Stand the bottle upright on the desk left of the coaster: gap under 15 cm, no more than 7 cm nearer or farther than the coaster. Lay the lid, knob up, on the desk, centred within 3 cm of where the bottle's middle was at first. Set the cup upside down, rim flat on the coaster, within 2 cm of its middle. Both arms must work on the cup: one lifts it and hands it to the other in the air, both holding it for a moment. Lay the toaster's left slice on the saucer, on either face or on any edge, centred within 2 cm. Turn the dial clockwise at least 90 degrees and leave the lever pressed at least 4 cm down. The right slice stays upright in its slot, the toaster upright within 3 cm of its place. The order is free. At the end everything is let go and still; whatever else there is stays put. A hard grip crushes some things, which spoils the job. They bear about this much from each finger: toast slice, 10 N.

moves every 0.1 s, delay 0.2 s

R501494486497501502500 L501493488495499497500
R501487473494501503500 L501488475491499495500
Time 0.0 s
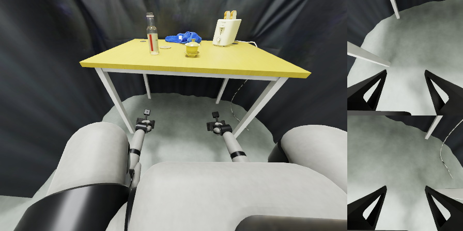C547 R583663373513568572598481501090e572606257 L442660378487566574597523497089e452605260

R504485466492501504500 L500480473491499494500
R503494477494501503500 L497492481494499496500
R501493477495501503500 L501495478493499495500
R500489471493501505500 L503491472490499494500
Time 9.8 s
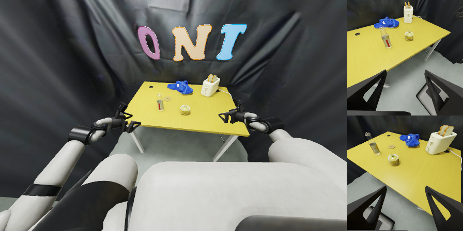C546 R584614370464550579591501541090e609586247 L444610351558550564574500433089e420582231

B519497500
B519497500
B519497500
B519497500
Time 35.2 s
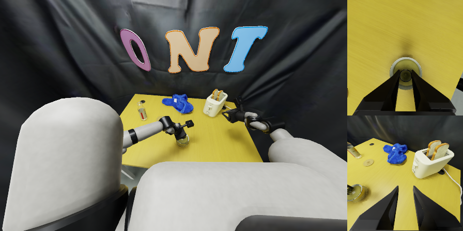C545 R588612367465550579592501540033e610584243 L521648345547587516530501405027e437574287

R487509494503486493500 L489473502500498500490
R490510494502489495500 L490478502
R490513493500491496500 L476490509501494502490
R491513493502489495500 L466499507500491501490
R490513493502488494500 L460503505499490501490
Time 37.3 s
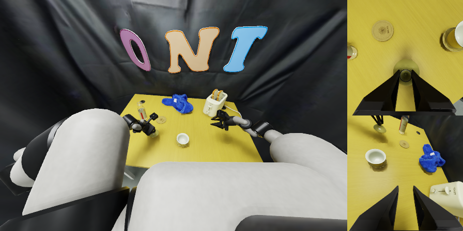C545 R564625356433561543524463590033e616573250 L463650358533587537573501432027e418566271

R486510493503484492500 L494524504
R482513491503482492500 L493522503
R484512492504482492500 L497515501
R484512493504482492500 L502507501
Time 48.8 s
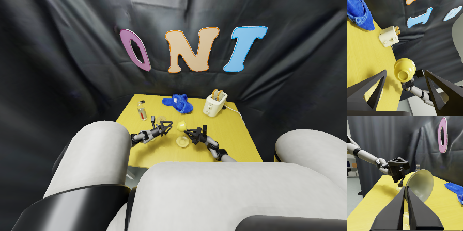C545 R519628343408477533534498594006e586601253 L501626355589485544502406465089e429586263

R500497502 L500503499
R501498502 L501503499
R500498502
R500498502
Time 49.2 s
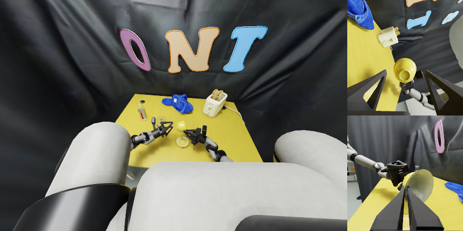C545 R519628343409475534535499594006e586602252 L502627355588484545500406466089e430588262

R500499502
L500502500
hold
hold
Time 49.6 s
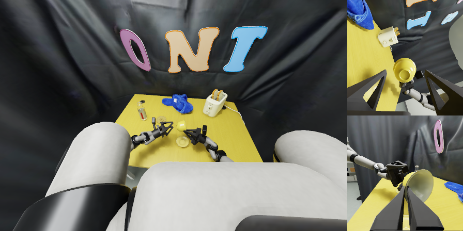C545 R519628344410475534535500594006e586602252 L502627355588484545500406466089e430588262

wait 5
L513502500
L524502500
L529503500
L524501499
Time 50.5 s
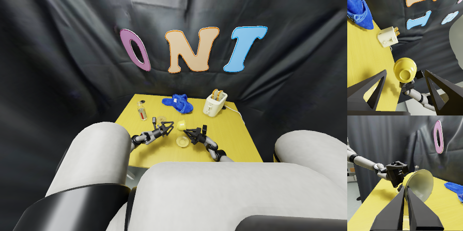C545 R519627344410475534535500594006e586602253 L505627355588484545500406466089e432590263

L518500501
L515501500
L514501500
L511500500
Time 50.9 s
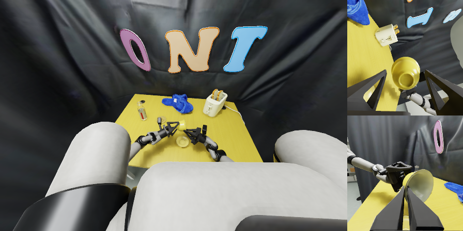C545 R519627344410475534535500594006e586602253 L513628355588484545500406466089e435592263

L509500500
L509501500
L510500500
L510501500
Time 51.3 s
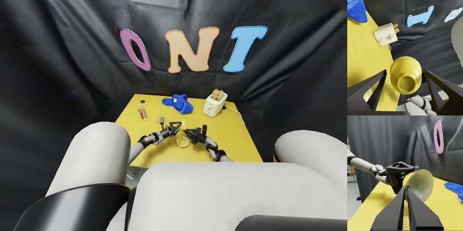C545 R519627344410475534535500594006e586602253 L516628355588483545500406466089e437593263

L506501500
L503501500
L501502500
L501502500
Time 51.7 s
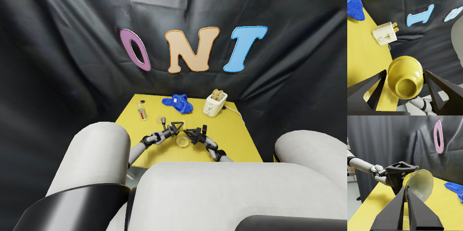C545 R519627344410475534535500594006e586602253 L519627355588483545499406466089e438594264

hold
hold
hold
hold
hold
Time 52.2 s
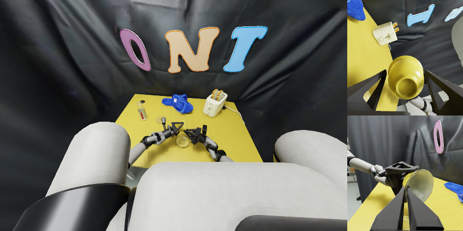C545 R519627344410475534535500594006e586602253 L519628354588484545500406466089e438594264

L500501500500500500460
L500501500500500500460
L500501500500500500460
L500501500500500500460
L500501500500500500460
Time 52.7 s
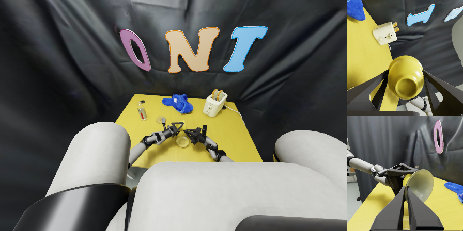C545 R519628344410475534535500593006e586602253 L519628354588484545500406466077e438594264

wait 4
R500501500500500500527
R500501500500500500527
R500501499500500500521
R501502499500500500505
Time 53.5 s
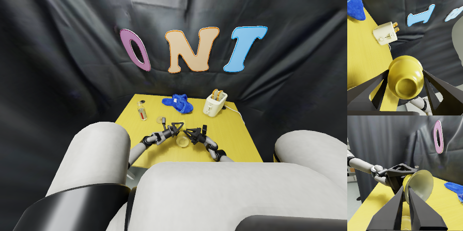C545 R519627344410475534535500594028e586602253 L519628354588484545500406467077e438594264

R501503499
R500503499
R500503499
R511505496
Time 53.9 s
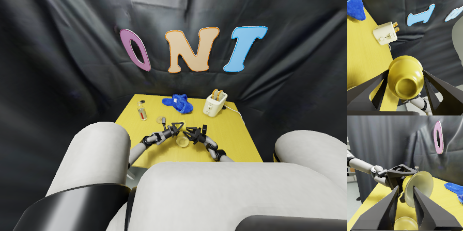C545 R519627344410474534535500594032e586601252 L519628354588484545500406467077e438594264

R522508492
R529510490499501497500 L491504510501501508490
R528510488497501495500 L483508519502503515490
R517500491496502492500 L477508526502504519490
R508493497495503489500 L474509528501504521490
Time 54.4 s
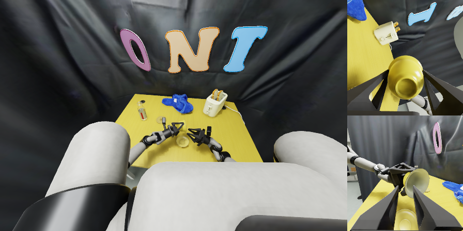C545 R527628340409476534535499594032e591599250 L518629357590490543506407465077e437592266

R500490497495501488500 L475510526501504521490
R498491497495501488500 L475509527502504520490
R495493496495501487500 L476509526501504519490
R494492496495501487500 L476509526501503520490
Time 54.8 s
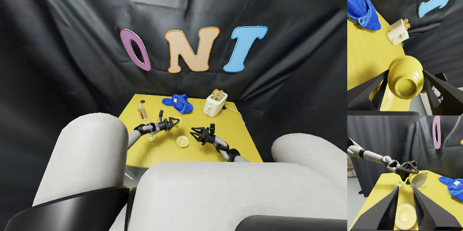C545 R529623340408491539539501592032e601591246 L508632367591515538530413461077e435584276

R495492496495501488500 L481507525501504519490
R496491498495501488500 L481507525501504519490
R496490499495501487500 L479507525501504519490
R496490499495501488500 L480506525501504518490
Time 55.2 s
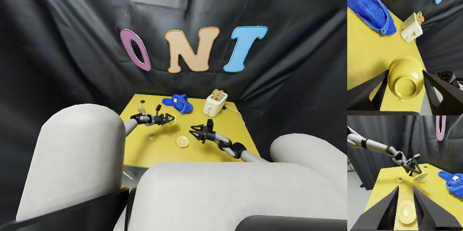C545 R527618339409508541541502591032e610582247 L499636377585539534551426457077e437577286

R497490499496501488500 L481506525501504518490
R498492499495502488500 L482505525501504518490
R498492499495502488500 L482505525501504518490
R498491499495502489500e510472517 L482505525501504518490
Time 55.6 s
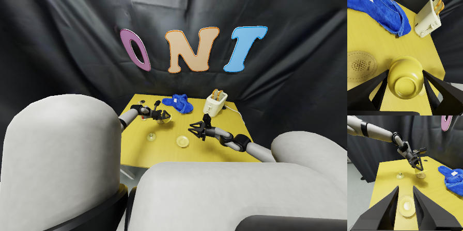C545 R525613339413526541543501590032e616573250 L489640387573561531567444452077e442569296

R499493499496502489500e508472518 L483505524501504518490
R502493502497501488500 L485504525501504517490
R503494502497502488500 L488504525502505517490
R502498498495502489500 L499502521502505514490
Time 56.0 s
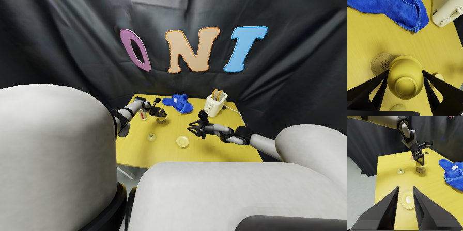C545 R524610339418541541545501589032e619564256 L478644397555578529578465448077e454562305

R501500498497501493500e501485510 L507506510500504508490
Re501486509 L510511498497502502490
R505500503499501495500 L503520496497501506490
R507502504498502492500 L497521502499502511490
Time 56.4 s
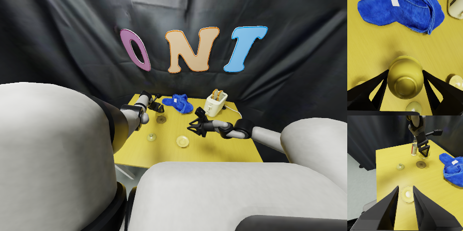C545 R523609337422550538545502589032e620559259 L477643404544585529579479442077e466563310

R504503500498502492500 L495518505500502511490
R503506500499501494500e500495509 L501514505501501508490
R504506501499501495500e499489508 L501512504501501508490
R505502504500502495500 L501511501500501506490
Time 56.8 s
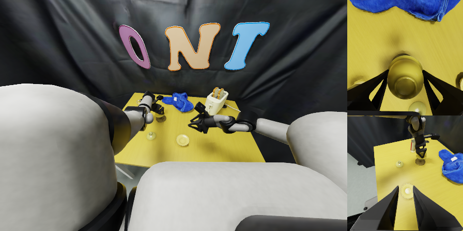C546 R520601337427558536545502589032e618549265 L470642404532590528581489442077e466560310

R505500506501502495500 L502511500500501505490
R503505500499501496500 L501509501500500504490
R501503499499501497500e498492505 L502509501501500504490
R501502500500500497500e498488506 L502510500501501505490e510508499
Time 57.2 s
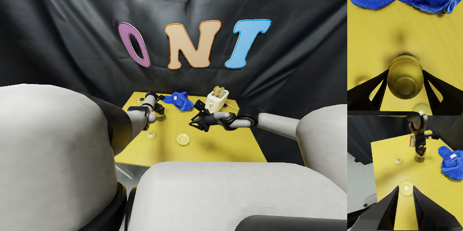C545 R518602335431562537548500588032e613547263 L466646402526592528580496440077e464564308

R504500504 L500508498500500503490e510506499
R503498507 L498504499e510504499
R501501502 L498503500e509503500
R501502502 L500502499e509502500
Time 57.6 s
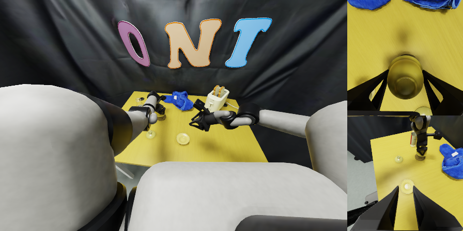C546 R526598335433564537547500588032e620540265 L474643403522593529579501439077e473561309

R501502502 L504502499e508501500
R501502501 L504502499e507501500
L501503498e507502500
L501502499e507502500
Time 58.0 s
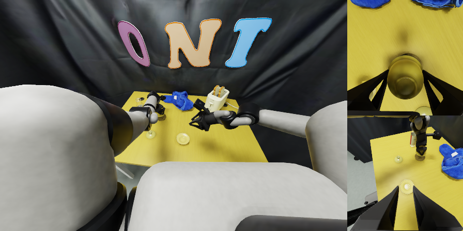C546 R526598336433564537548500588032e620540265 L474643403521593530579501439077e473561309

L500502499e506501500
Le506501500
Le506502500
L499502500e506502499
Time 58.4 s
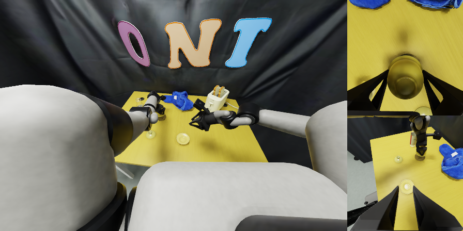C546 R526598336433564537548499588032e620540265 L474643403522593529579501439077e473561309

Le506502500
Le506501500
L501502500
hold
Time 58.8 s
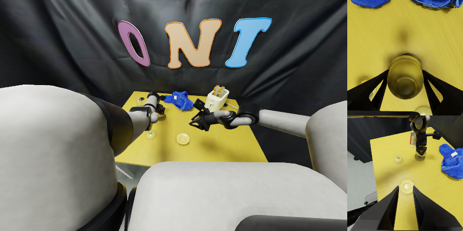C546 R526598336433564537548499588032e620540265 L474643403521593529580501440077e474561309

hold
hold
hold
hold
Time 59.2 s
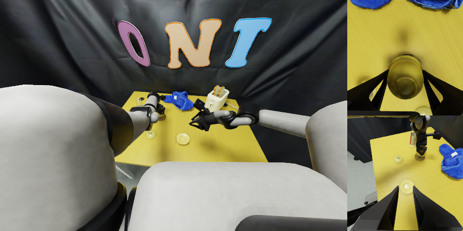C546 R526598336433564537548499588032e620540265 L474643403521593530580501439077e474561309

hold
L502508499
L504514499
L504518498
L502515498
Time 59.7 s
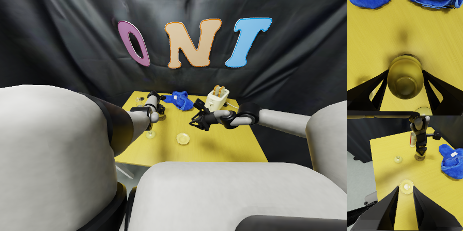C546 R526598336433564537548499588032e620540265 L475644403522593529579501439077e474562309

L501512499
L502508502
L502506504
L500503503
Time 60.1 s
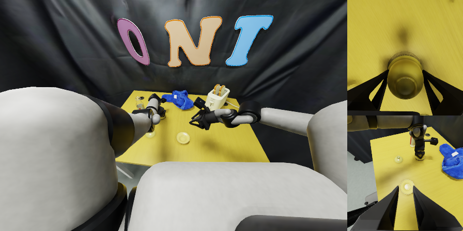C547 R523601334432564537547500588032e618545263 L473655399522594528580499440077e473570306

L500503503
L500504504
L499505503
L499505502
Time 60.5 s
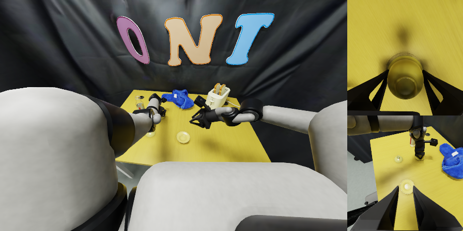C546 R520599335432564536547500588032e616542265 L470653400522593528580500440077e471569307

L498502502
L499502501
L499502500
L499502500
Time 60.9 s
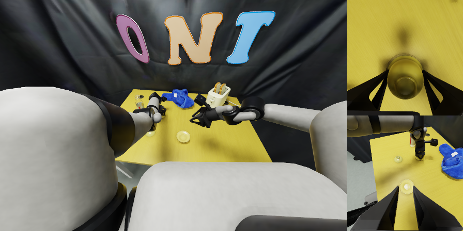C545 R525592336432564536547500588032e620536266 L474646402521593529580500440077e476563308

L499502500
L499502500
L499502500
L499502500
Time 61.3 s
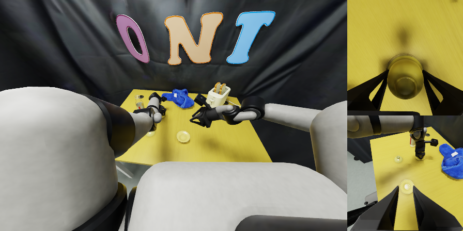C545 R525592336432564536547500589032e620536266 L474646402521593530580501440077e476564308

L499502500
L499502500
hold
hold
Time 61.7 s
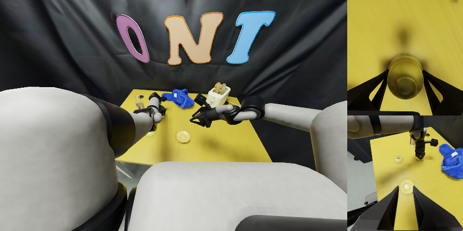C545 R525592336432564536547500589032e620536266 L474646402521593530580501440077e476564308

L499502500499500500514
L499502500499500500514
L500501500500500500514
R500502500
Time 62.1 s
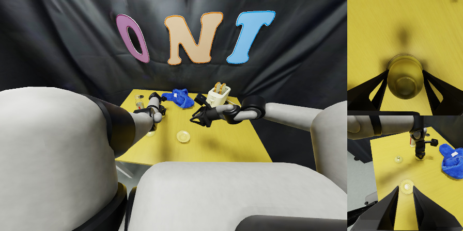C545 R525591336432564536546499589032e620535266 L474646402521593529580501440086e476564308

hold
hold
L500498501
L500488500
